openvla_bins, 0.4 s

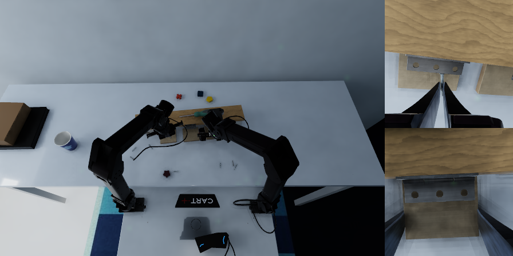R 107 31 1031, -3 8 100, 99 -10 4, 80. L -110 35 994, 18 35 92, 94 -34 -5, 4. Camera 933, -1 -49 -87

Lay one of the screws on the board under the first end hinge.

125 123 116 128 129 127 255 128 128 128 128 128 128 4
